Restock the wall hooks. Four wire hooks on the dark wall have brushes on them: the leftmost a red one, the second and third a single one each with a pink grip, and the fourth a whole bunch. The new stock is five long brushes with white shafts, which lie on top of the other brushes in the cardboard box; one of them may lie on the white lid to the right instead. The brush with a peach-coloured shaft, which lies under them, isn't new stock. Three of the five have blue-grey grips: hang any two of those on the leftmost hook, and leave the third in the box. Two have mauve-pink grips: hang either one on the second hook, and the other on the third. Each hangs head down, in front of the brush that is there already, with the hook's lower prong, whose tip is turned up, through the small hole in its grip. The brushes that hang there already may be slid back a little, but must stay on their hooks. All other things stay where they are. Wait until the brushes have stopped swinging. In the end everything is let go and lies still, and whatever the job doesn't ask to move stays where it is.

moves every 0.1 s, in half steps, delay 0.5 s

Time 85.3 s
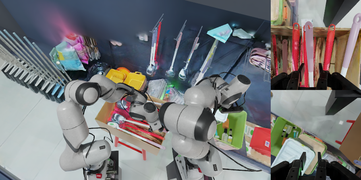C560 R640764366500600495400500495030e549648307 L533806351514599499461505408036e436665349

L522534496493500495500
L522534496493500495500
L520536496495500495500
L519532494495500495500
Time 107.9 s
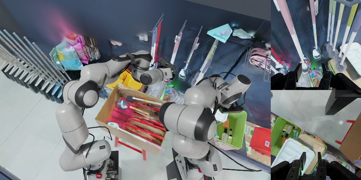C560 R640764366500600495400500495030e549648307 L562738431555560558569507428048e436660344

L437556401495516524500
L442548416494512522500
L440552416496512521493
L437554413497514523493
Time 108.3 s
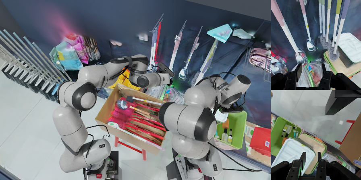C560 R640764366500600495400500495030e549648307 L560743421556565551562508422048e435656340

L436560405497516523495
L440552418496512521500
L438554419496514521500
L436556415497516523500
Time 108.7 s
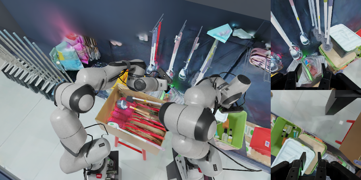C560 R640764366500600495400500495030e549648307 L556748410557570544553510416048e433654337

L432562408497518523500
L437556421498514521500
L436560419498514521500
L436560417499516523500
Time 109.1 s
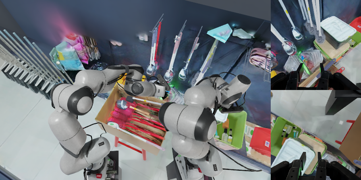C560 R640764366500600495400500495030e549648307 L553754399557574537544512411041e432651334

L434564409499520523500
L440556425498514521500
L437562423498516521494
L436564419499518523494
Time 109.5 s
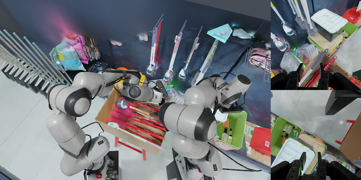C560 R640764366500600495400500495030e549648307 L548759389556577531533513407041e430650332

L435568411497520525500
L441560422496516521500
L439564423497516523500
L438570419497520525500
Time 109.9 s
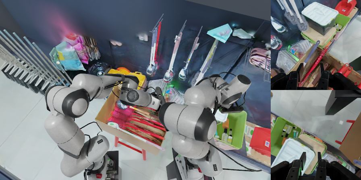C560 R640764366500600495400500495030e549648307 L544765380554580525522514404041e428650330

L437574411497522527500
L443566422497518523500
L443566422495518526500
L443570420495522527500
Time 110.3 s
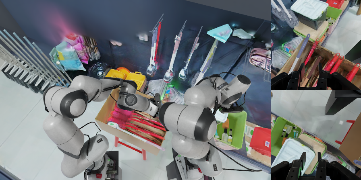C560 R640764366500600495400500495030e549648307 L540771370552584519511515402035e427649330

L441576410496526529500
L449564423495520524500
L451566418495522526500
L449572419495524527500
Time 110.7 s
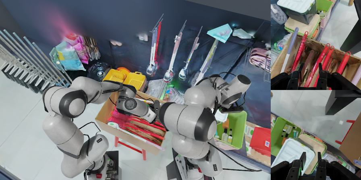C560 R640764366500600495400500495030e549648307 L535778361547587513499515401035e426650330

L448578415494526532500
L451582412495528534500
L456580415495528534500
L460572423494526532500
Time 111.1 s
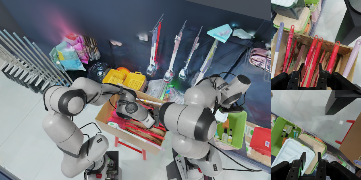C560 R640764366500600495400500495030e549648307 L531785352541591508487514402035e425651332

L463558440495520527500
L468548453497518523500
L472544465499516523500
L473540469499514523500
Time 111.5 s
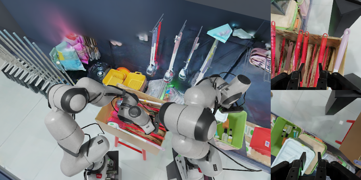C560 R640764366500600495400500495030e549648307 L528793343532595502473512404035e426654336

L474538471498512521500e519518521
L474534473498510519500e516516517
L472530475497510517500
L473528477497510517500
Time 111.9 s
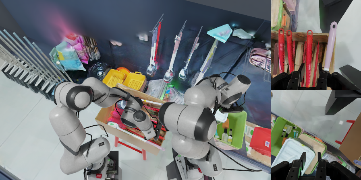C560 R640764366500600495400500495030e549648307 L527800335524597498462507408035e430657341

L473528477498510519500
L473528479498508519500
L474522481499506516500
L472518483499504515500
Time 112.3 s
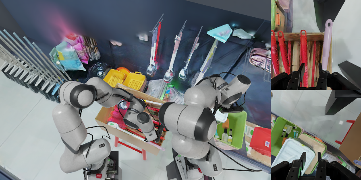C560 R640764366500600495400500495030e549648307 L527804332518598496456505410035e433661345

L469514486500504512500
L467512488500504512500
L467512488500502512500
L467512488500502512500
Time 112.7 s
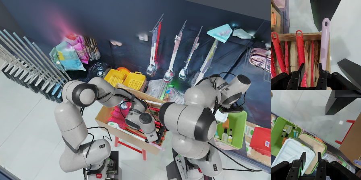C560 R640764366500600495400500495030e549648307 L528806331516599495454503411035e434663347

L471510488500502510500
L475506489500502508500
L482502491
L489500498
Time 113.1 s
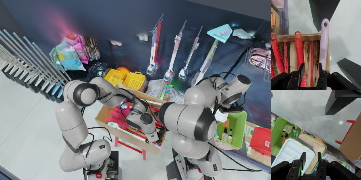C560 R640764366500600495400500495030e549648307 L528806330515599495453502412035e435663347

L495498503
L497496505
L497496505
L499496504
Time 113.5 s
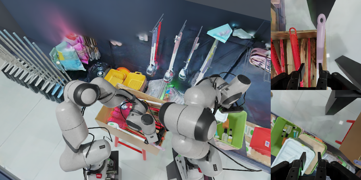C560 R640764366500600495400500495030e549648307 L525808329510599494452500412035e435663347

hold
L504498499
L504498497
L505498497
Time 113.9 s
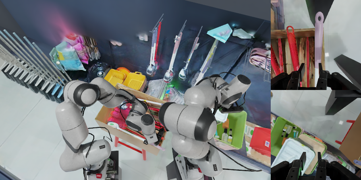C560 R640764366500600495400500495030e549648307 L524808328509599494452499412035e436663347

L504498497
L504498497
hold
hold
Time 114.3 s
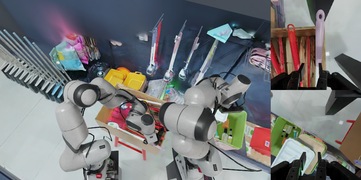C560 R640764366500600495400500495030e549648307 L524808329509599495452500412035e436662346

hold
L509498492
L517496484
L534494468500498498495
L550492457500496498495
L565492448
L575490446500494498500
L577492449500494498500
L574496454500492498500
L559510468498492500500
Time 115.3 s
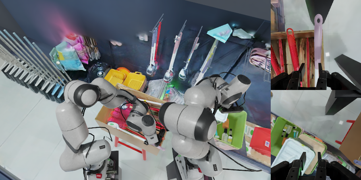C560 R640764366500600495400500495030e549648307 L526807325510599495451500413030e438662346

L547524478498494500500
L531540492498494502500
L520552500498494502500
L516550507
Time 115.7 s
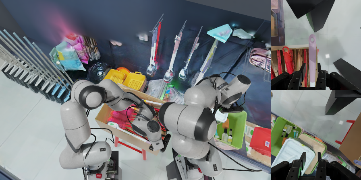C560 R640764366500600495400500495030e549648307 L536805316511599495452501412030e446662345

L516544509
L518532517
L519526523
L521522530
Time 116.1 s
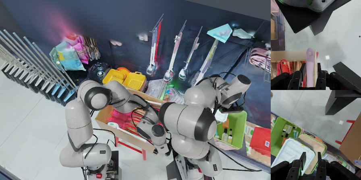C560 R640764366500600495400500495030e549648307 L540806312512599495453501412030e451663346

L521520532
L519520533
L517522533
L506522529
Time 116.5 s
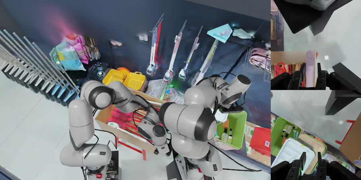C560 R640764366500600495400500495030e549648307 L541809313511599494454500411030e454666348

L495522526
L480522522
L466522521
L457524521
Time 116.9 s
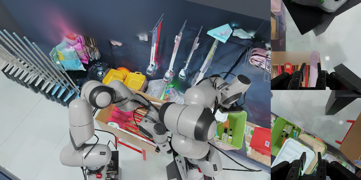C560 R640764366500600495400500495030e549648307 L544809316513599495455501411030e454667349

L453528520
L455532519
L461534518
L466534515
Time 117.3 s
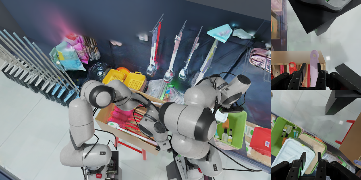C560 R640764366500600495400500495030e549648307 L544809319513599495455501411030e453668349

L471532510
L477528507
L480526504
L482524504
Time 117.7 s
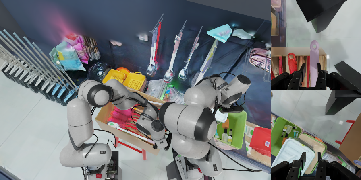C560 R640764366500600495400500495030e549648307 L538812322511599495455500410030e450668350

L482526504
L484524501
L484524501
L486524501
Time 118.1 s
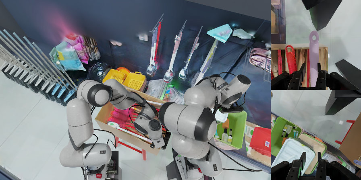C560 R640764366500600495400500495030e549648307 L535814324510599496455501411030e449669351

L487522498
L491520496
L493518495
L495516495
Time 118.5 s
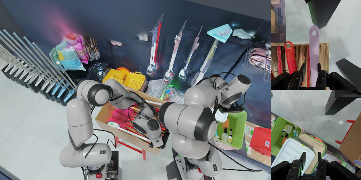C560 R640764366500600495400500495030e549648307 L533816325510599496454501411030e449669351

L495516495
L495516495
L497514495
L499510494
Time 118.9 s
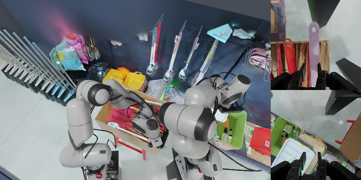C560 R640764366500600495400500495030e549648307 L532817326510599496454501411030e448669351

L502506498
hold
L505498503
L505498505
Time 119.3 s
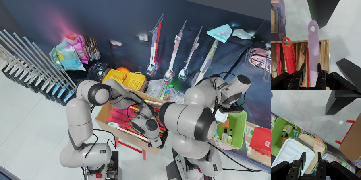C560 R640764366500600495400500495030e549648307 L531818326511599496454501411030e448670352

L505498505
L503498505
L503498504
L502498502
